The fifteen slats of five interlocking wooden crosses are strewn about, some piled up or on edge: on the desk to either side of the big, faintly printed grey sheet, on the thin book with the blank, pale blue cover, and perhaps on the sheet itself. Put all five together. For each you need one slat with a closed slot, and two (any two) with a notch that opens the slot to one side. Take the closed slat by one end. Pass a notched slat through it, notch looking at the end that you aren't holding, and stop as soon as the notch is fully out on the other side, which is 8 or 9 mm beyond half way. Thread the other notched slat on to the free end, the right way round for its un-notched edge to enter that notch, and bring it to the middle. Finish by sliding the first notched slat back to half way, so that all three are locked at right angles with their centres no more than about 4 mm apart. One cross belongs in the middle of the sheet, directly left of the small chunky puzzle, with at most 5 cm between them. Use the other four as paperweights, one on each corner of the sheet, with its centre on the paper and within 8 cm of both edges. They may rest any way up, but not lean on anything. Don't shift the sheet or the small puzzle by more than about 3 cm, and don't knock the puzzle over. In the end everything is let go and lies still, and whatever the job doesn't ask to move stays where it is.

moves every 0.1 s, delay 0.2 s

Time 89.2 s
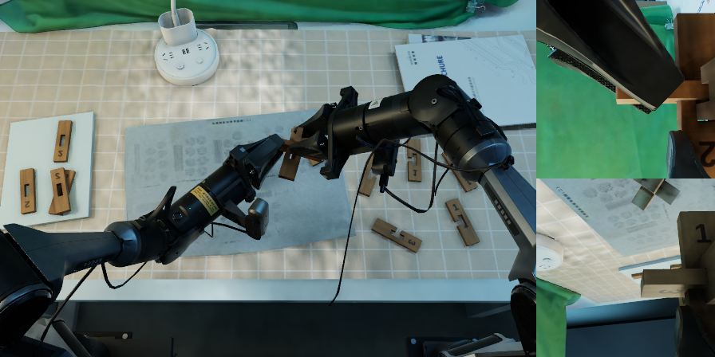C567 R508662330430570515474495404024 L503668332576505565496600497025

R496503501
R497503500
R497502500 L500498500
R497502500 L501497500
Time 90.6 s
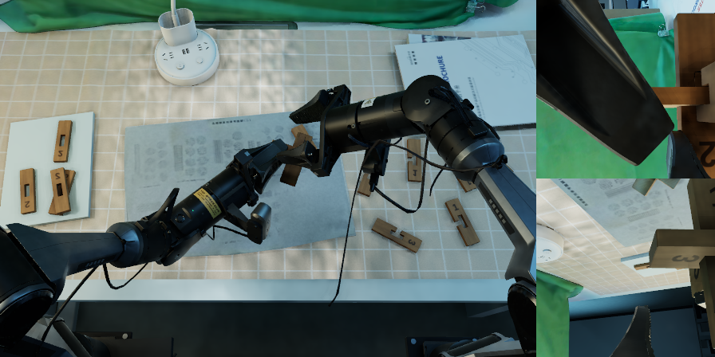C567 R505661331428567517472494404082 L504669330577507563494600496025

R505505498500499498505 L496495504
R504504498 L497496503
R503503498 L498498502
R502502499 L498499502
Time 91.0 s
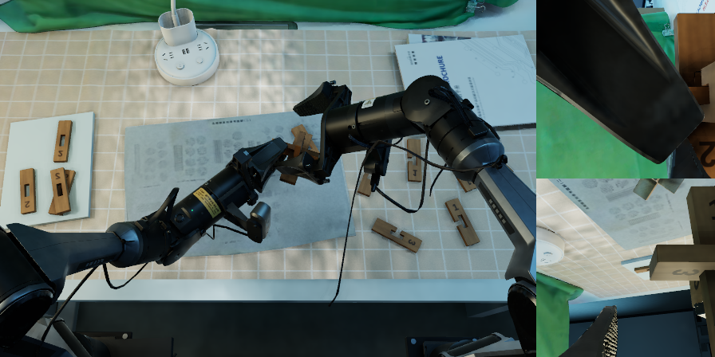C567 R506662331429568516472494404099 L504668331577505564495600497025

R501502496503501498500 L499499501
R501502494505502497500
R501501493508504496500
R500499494509505496500
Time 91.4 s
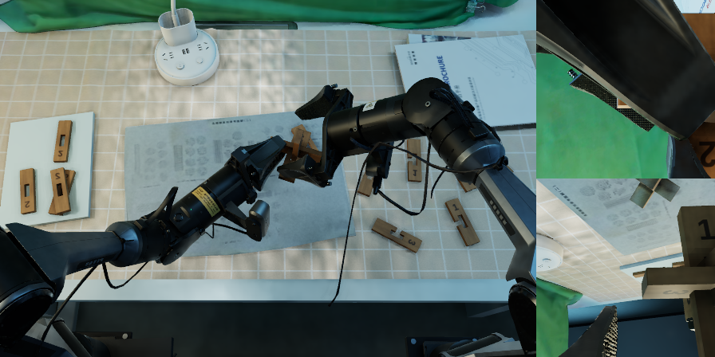C567 R507663329430570516472494404099 L503668331577505564496600497025

R498499495512504496500
R497500496514503497500
R497500498512502497500
R498500500513501497500
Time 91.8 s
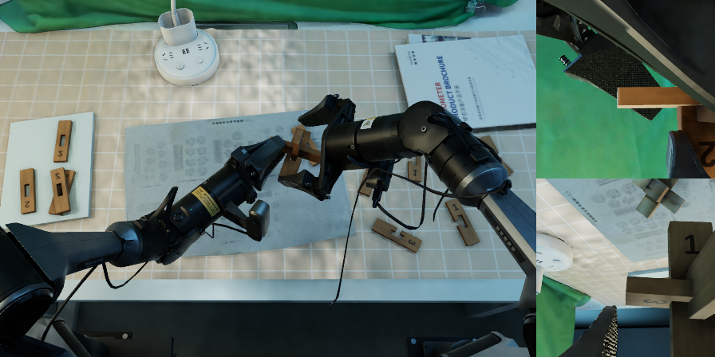C567 R507665326435571526469507405099 L503668331577505564496600497025

R498500501514501497500
R499499504512500498500
R500498507508500499500
R501496509505500499500
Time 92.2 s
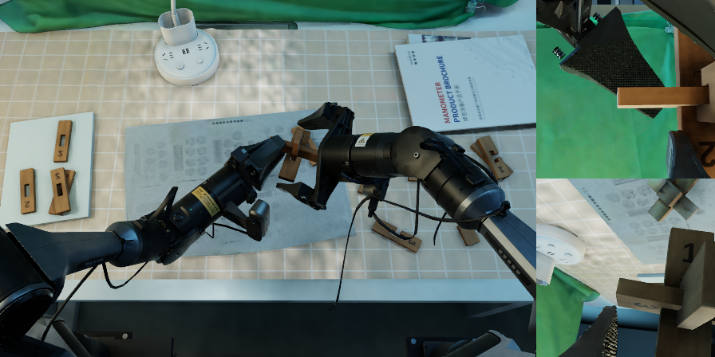C567 R507666326438571534469517407099 L503668331577505564496600497025

R501496509504500500500
R500496509503500501500
R501497511
R500497512
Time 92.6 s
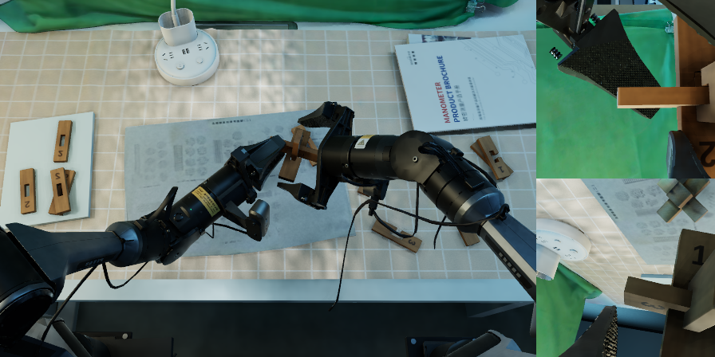C567 R508667327439570536470522407099 L503668331577505564496600497025

R499497510
R499497509
R500497510
R500497510
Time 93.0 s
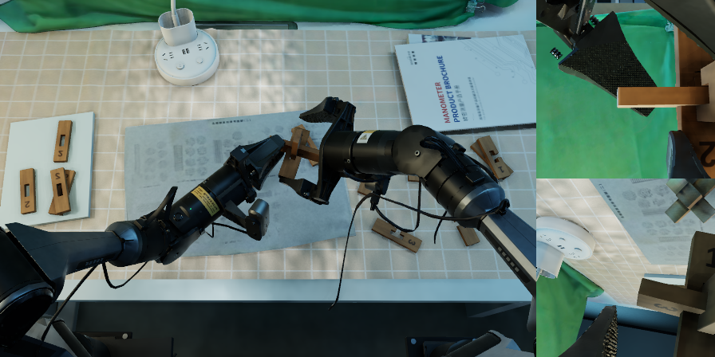C567 R508666329438570537471523407099 L503668332576505565496600497025

R500497510
R500497508
R499497507
R499497507
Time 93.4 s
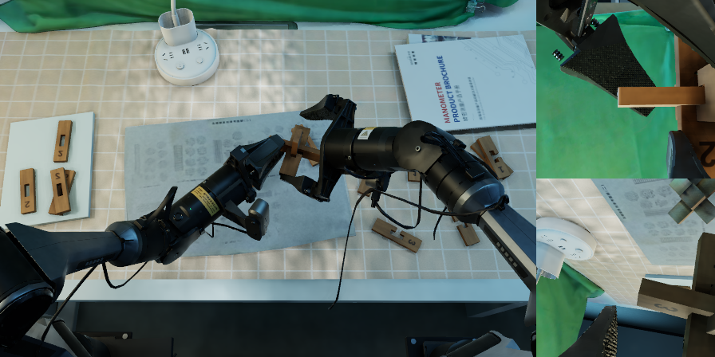C567 R509667330438570536471523407100 L503668332576505565496600497025

R499497507
R499497506
R500497504
R500498503
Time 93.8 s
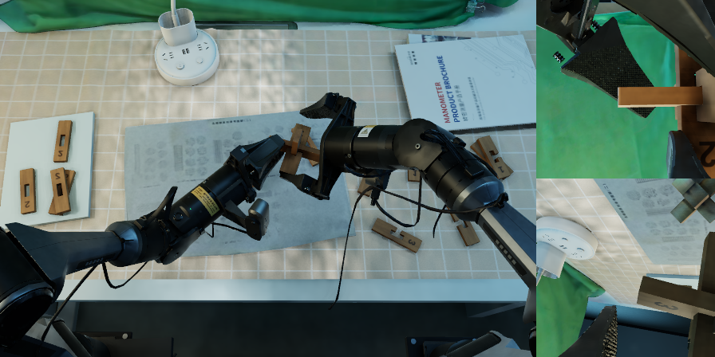C567 R508666331438569537471523407100 L503668332576505565496600497025

R500499503
R500499502
R500499502
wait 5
R502495492
R503491483
R511483477
R518478472
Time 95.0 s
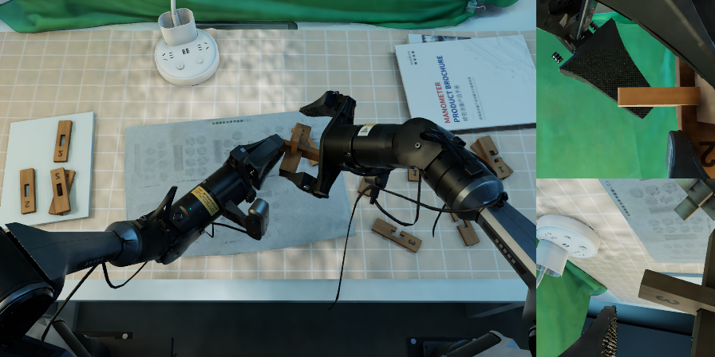C567 R509665331438568539469523408100 L503668332576505565496600497025

R524478470498498498500 L498501501499500501490
R528480469497497497500 L496501501
R526493472498494491500 L486502503495498504490
R522503476500491486500 L477504506491496506490
